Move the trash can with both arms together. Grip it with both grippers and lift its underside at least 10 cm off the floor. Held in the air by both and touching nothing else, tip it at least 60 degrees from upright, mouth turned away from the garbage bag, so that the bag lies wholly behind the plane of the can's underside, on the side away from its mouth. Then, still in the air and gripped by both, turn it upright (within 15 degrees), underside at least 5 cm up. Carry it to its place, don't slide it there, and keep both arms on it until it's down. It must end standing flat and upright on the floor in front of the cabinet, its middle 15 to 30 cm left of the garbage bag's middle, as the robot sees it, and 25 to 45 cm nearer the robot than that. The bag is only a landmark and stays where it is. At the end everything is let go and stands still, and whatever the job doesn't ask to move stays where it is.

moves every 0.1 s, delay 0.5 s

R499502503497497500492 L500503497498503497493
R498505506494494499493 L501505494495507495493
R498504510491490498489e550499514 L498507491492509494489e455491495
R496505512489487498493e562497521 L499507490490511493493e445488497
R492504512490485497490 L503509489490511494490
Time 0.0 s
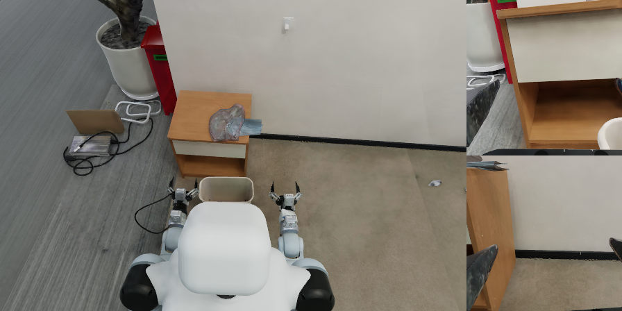C556 R559775400502504600600494498102e553765235 L444774406501505600600505499102e439766240

R489505512490484497493 L502508490491510495493
R491506512491484497489 L502509491491508496490e471491501
R491506512492484497492 L501507492491506498493e473492503
R489508511492484497490 L504508492491505499491
R487507510492483497493 L504507493491504499494
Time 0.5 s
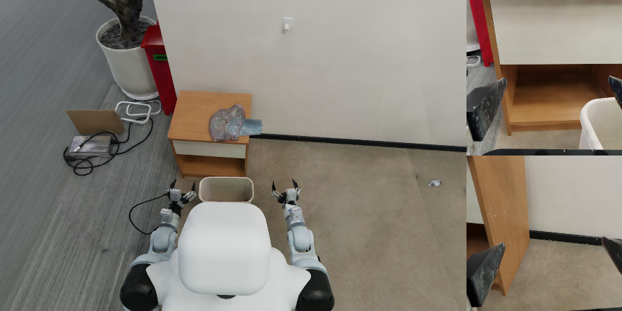C556 R557779404485520597598494516090e572764241 L445778402517517597598492484089e423762239

R485507509493482496490e537486541 L505506494492503500490
R485508510493483496493e534484543 L505504496493502501493
R483509509493483496490 L506505496493501501490
R482508508494482496493 L507505497493500501493e488498508
R482508508495482495490 L509506497493499501490e486498509
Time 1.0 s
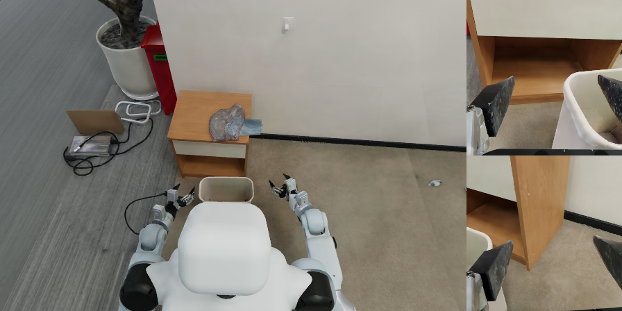C556 R550783408459537583589495546076e591762257 L446783398530533589595483474076e412759240

R482508509495482494493 L510506496493499503493
R481508508495482495490 L511505496493498503490
R481507508495483495493 L510503498494498502493
R481507508496483494495 L511504498494497502500e485499515
R478506508496482494500 L510505498494496503500e466492523
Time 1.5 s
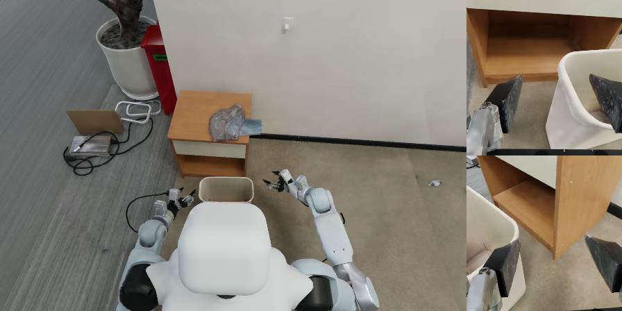C556 R542786411439548563571498570063e604756276 L448787395531545584595481475063e408759243

R478506507496482494500 L512505497494496505500
R478506507496483493500 L513504498494496504500
R488504506498490496500 L511501499497499502500e479494523
R489502505498492497500 L508501501498498502500e489498518
R489506502497490496500e492484529 L506503499497496503500
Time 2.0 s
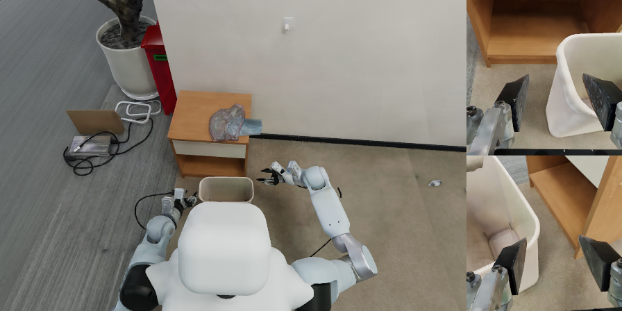C556 R530791414427560533541500591051e606749301 L451791393522558578597483485051e406760249

R484503504498489496500e491481531 L509503499497497502500
R493503504499494496500 L507501500e491498517
R495502502499495497500 L505501500498499501500e488496518
R494503501499495498500 L503501500498498502500
R492502502499495498500 L505501500498498501500
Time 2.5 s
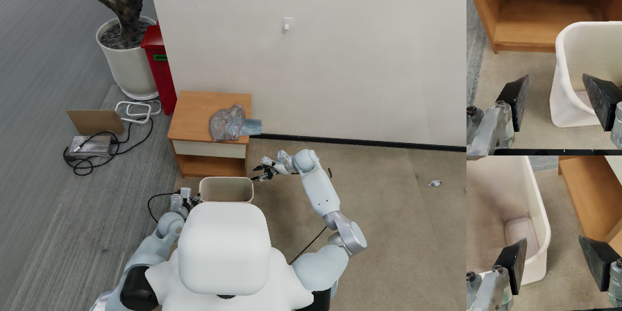C556 R522793416427567512518503598051e601744320 L454794393512565575599489493051e396758260

R494502501499495497500e496485516 L505502500498498501500e494498516
R494502502499495497500e497483517 L504503500498498501500e488495519
R496503502499495497500 L503502500499499502500
R497502501499497499500 L503502500
L502501500e497499506
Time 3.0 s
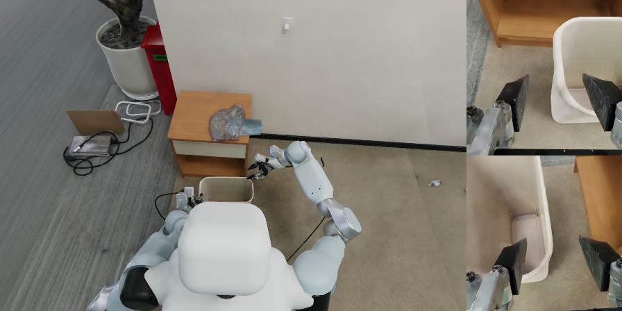C556 R518794417429570502507504600051e597739330 L456794392508568573600491498051e396759266

Le496498505
hold
hold
hold
R492510499 L501511510
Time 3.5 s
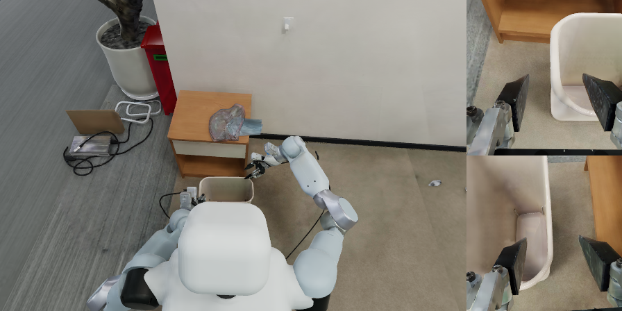C556 R515795418431573495499506600051e594734336 L457795392505570571600492501051e394759272

R483520498 L502521520
R476528495500500500482 L501526525499500500483e494497529
R476529494500500500482 L501527526499500501483e491494532
R484521495499500500487e492502503 L499518520500500502488
R488515497499500500489e495498504 L500514513500500501489
R491514500500500499492 L501512512500500500492e493493518
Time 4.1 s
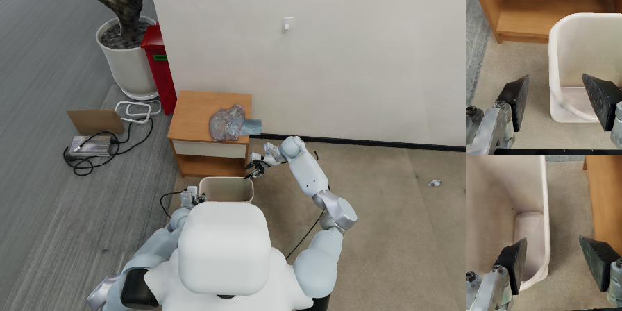C556 R513797418432573496500506600051e593734337 L458797395505570572600492501051e394759274

R492508499500500500469 L499508508500499500469e491492515
R497503499500500500472 L497502504500500501472
R501501500500500500483 L500501500500500500484
R501501499500500500494 L500501500500500500490
R501501499500500500494 L500501500500500500490
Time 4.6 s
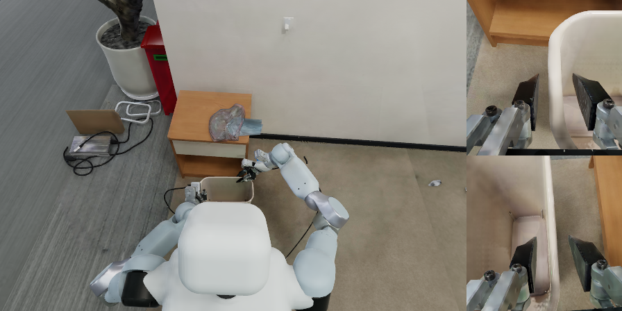C556 R504807417432573495500506600030e588737338 L459807404505570571600493501030e393759284

R500501499500500500494 L500501500500500500490
R501491495 L500491497
R501481491500502500494 L500481494500502500490
R502466485500504500494 L500465492501504500490e479481506
R502456482501505501494 L500455491501505500490e473475510
R506449477502507501494 L503448491502509501490
R508449472501510500494 L505447490502511501490
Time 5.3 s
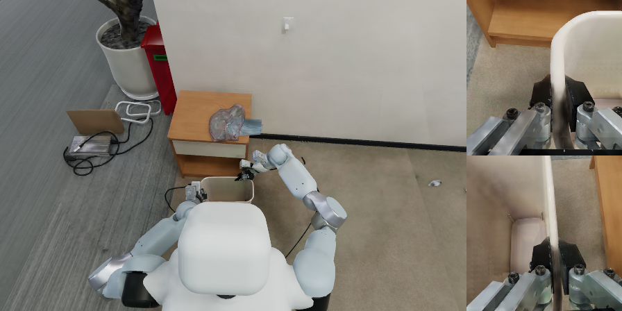C556 R502808416432573495500506600007e588737337 L459808405504570571600493501011e390756288

R509450468505512501494 L506448489506512501490
R510453468510512502494 L507450490510513502490e465455503
R509464470514509503494e538494451 L508460489513511503490e467454499
R506472476518507503494e533491452 L506467491517508504490
R505482479518505502494 L506477489518506504490
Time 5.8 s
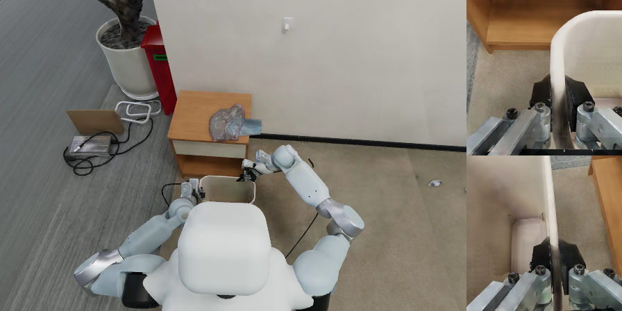C556 R505791407432573502510508599007e601736327 L461791400512571569599492491011e381747290

R504487480518504503494 L504481489518505504490
R503490481518504503494 L504484487517504503490
R503491481518503503494 L504485486517503503490
R503491481518502503494e518480464 L504485484518502504490
R502492480518502503494e516478468 L503485482518502503490
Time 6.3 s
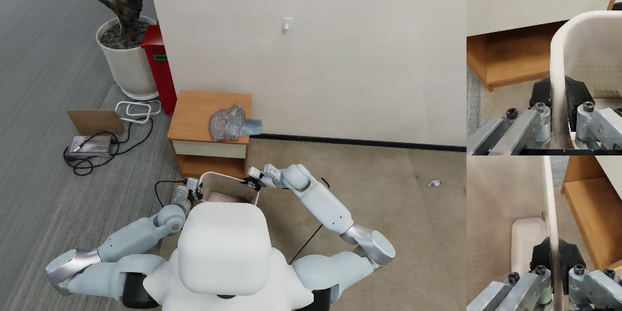C556 R508772394431566530529486595007e618733305 L464771395523555581596501472011e368730289

R502493479517501503494 L503487480517502503490
R502494479517501503494 L502487480517502504490
R502494479517501503494 L502487479517501504490
R502495478517501503494 L502488478517501503490
R502495478517501503494 L502489477517501503490
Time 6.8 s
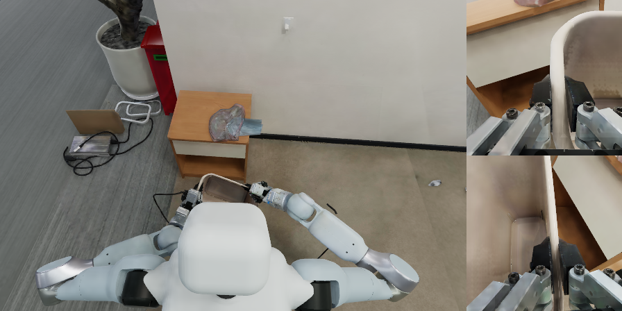C556 R510765387431547555536456582007e627728284 L465761390526525593594517469011e365725282

R502495478517501504494 L502489476518501503490
R502495478516501504494 L502489475518500503490
R502496479516501503494 L502490476517500503490
R501500487509501502494 L501495486509500502490
R501501489507500502494 L501497488508500502490
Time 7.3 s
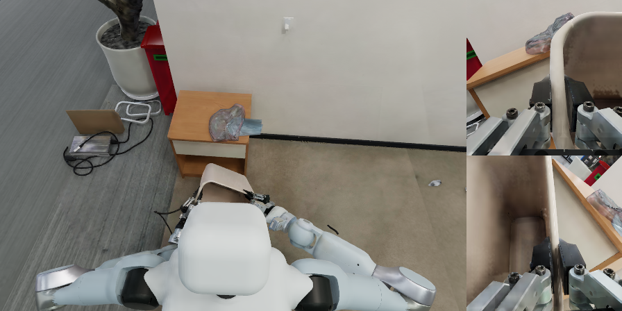C556 R510759378430521569540432562007e631719273 L466751379528493596591532475011e365725277

R501495489510500502494 L501491485511500502490
R501498489509501502494 L500495486509500502490e506507488
R501499491507501501494 L500496489507500501490e505506488
R501499493506500501494 L500496492506500501490
R501499495505500501494 L500495493506500501490
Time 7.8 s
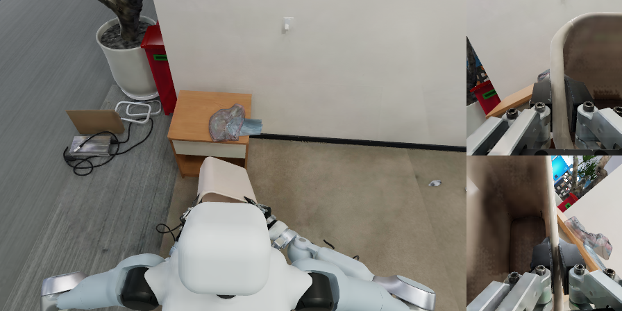C556 R511756369431499572544420541007e630720268 L467746369530469590590542485011e367729273

R501499495504500501494 L500496494505500501490
R501499495504501501494 L500496494505500501490
R500499496504501501494e496507493 L500496494505500501490e505505489
R500499496504500500494 L500497494504500500490e506506487
R501499499 L500497497
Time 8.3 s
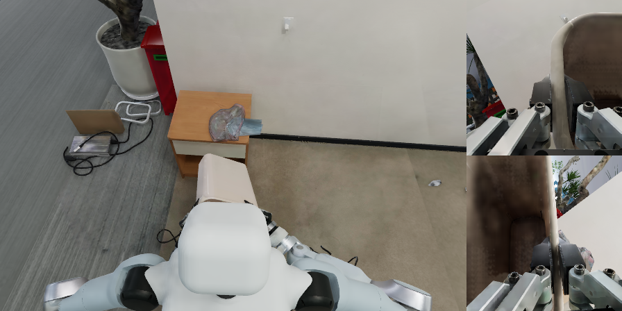C556 R511754364431487571546416529007e629723265 L468743363531457585588546491011e369732270

L500497499
L500497500
L500497500
L500497500
L500497500
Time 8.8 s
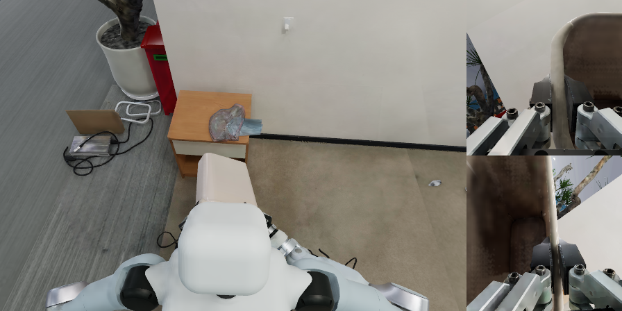C556 R511754362431481570547415523007e628725264 L468742359532452582588547494011e371734267

L500498500
L500498500
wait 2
R497503506495500500494 L496502508496500499490
R494507511490500499494 L492506515491500499490
R489508516486500498494 L488508522486499498490
R486509520483500498494 L485510527483499498490
R485508520482500498494 L484510527482500497490
R485507520482500498494 L483510527482500497490
R484507519482500498494 L483511526482499497490e487473509
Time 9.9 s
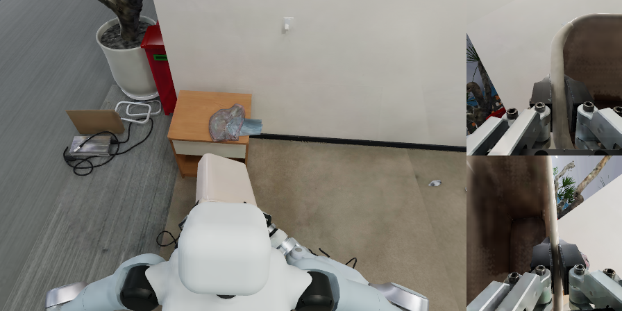C556 R510755363431485571547416527007e628725264 L467744361532455584588546492011e370732267

R484507519483500498494 L483511526483499498490e489472510
R483507519483500498494 L482512524483499498490
R482507518482500498494 L481513524483500498490
R481507518482500498494 L480513523483500498490
R480506518483499498494 L480512522483500498490
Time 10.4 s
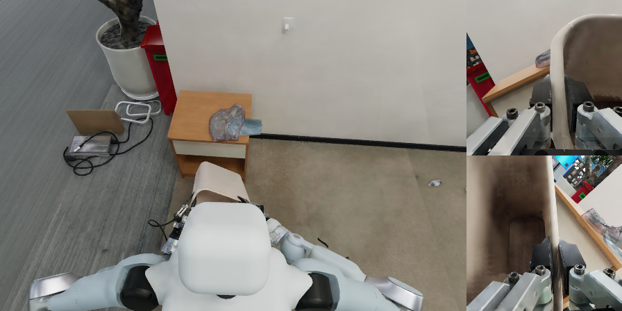C556 R503762373431512571544428554007e626730269 L460752375530485594590538477011e363720272

R479507517483499498494 L479514521482499498490
R478508516483500498494e471523540 L477515520482499499490
R475508514483500498494 L474515517483500499490
R473509513482499498494 L472515516483500498490
R471509511483498496494e506425600 L470516513483499498490
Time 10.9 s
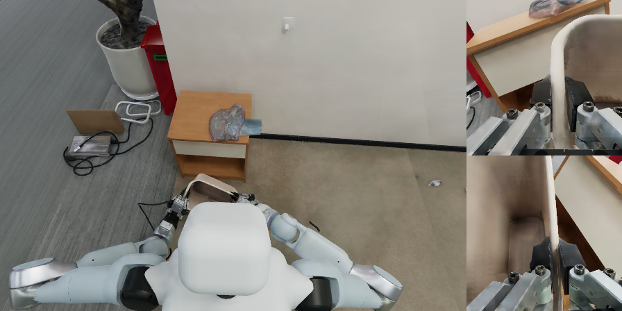C556 R495769381432539562541450576007e618741281 L451762386530517594591524467011e358704278

R471510510484497495494e491431588 L469517511483499499490
R480506507491497496494e488457553 L478510508489500500490
R480508506492498498494 L478510508491500499490
R475515503488499498494 L474519505487499498490
R474515505488499498494e473480536 L473519507488499499490
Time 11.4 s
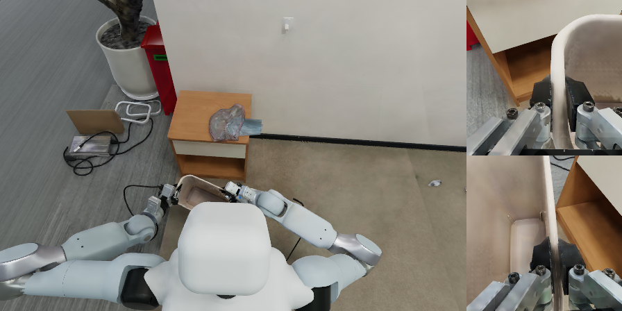C556 R483775388433559545541479589007e611740309 L439771394530547583592507462011e357688283

R478518507493499499494 L476521509493499499490
R480525507495499499494 L478526508495499499490
R479530504494499499494e475497518 L478532505494499499490
R486520502496500500494e483489516 L484521504496499499490
R491522502 L490522504
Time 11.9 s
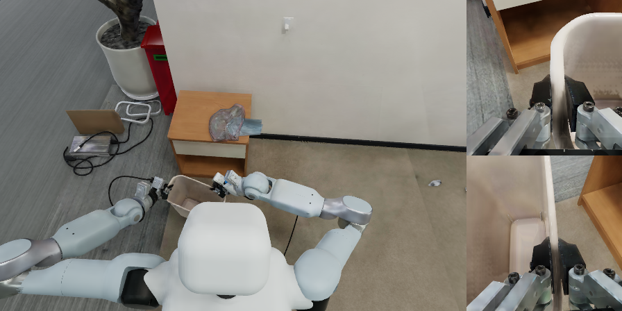C556 R473780390434569530539497592007e605722335 L429779397531564571592498462011e357683283

R492530502 L491530504
R493532499 L492532501
R495530497e488497507 L494530499
R496529498e488495508 L495529500
R499525498 L497525499e506525496
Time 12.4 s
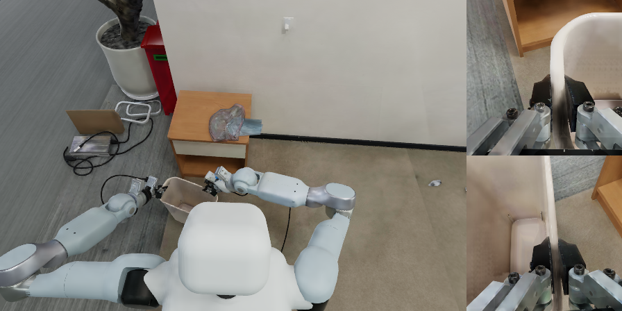C556 R463791395435573522538506592007e593719346 L419791401531570565593493463011e357695282

R499518497 L498518498e505519496
R499511497 L498511499
R499507497e496494504 L499508499
R500506497500499500516e497493504 L499505498499500500514
R500505496500499499516 L499505497499500500512
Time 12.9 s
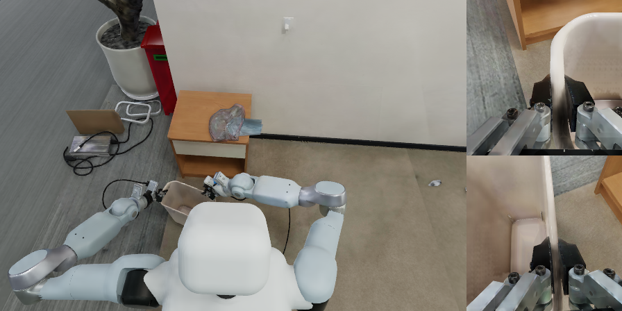C556 R461805396435573522538506592007e588719348 L416805402531570565593493463011e359707282

R500504495499499499513 L499506496499500500510
R499501496 L499505496
R499501497 L499504497
R500501497 L499503498
R500501498
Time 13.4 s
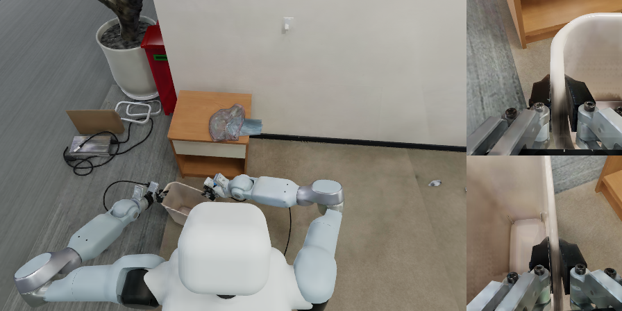C556 R460809396435573522538506592013e586719350 L416808402531569565593493463016e360712281

R508489496500500500529 L496490491499500500528
R517478494500500500529 L492479483500500500528
R525462493501500500521 L490463477501500501519
R526451492501500501506 L490456470500501500505
R522449492 L493456472
